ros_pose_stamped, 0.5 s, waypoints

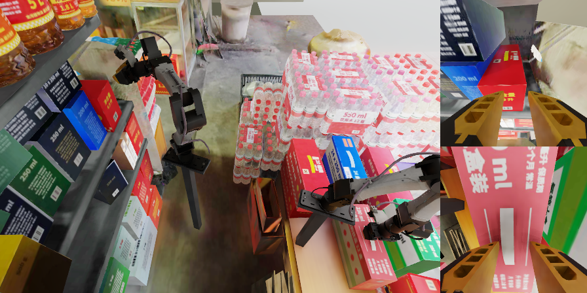R 44 -565 227, 7 4 -100, 31 -95 -1, 45. L 61 606 747, -35 91 -23, 93 35 -2, 35. Camera -547 -77 1250, 61 24 -75, 37 -93 0
right_pose: {position: {x: 0.0440, y: -0.5645, z: 0.2268}, orientation: {x: -0.987, y: -0.158, z: -0.037, w: 0.013}}
right_gripper: {position: 0.0451}
left_pose: {position: {x: 0.0607, y: 0.6056, z: 0.7472}, orientation: {x: -0.452, y: -0.643, z: -0.344, w: 0.514}}
left_gripper: {position: 0.0354}

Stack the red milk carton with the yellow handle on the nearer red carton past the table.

right_pose: {position: {x: 0.0448, y: -0.5239, z: 0.2630}, orientation: {x: -0.984, y: -0.156, z: -0.057, w: 0.061}}
right_gripper: {position: 0.0449}
left_pose: {position: {x: 0.0602, y: 0.6051, z: 0.7481}, orientation: {x: -0.451, y: -0.643, z: -0.346, w: 0.513}}
left_gripper: {position: 0.0362}
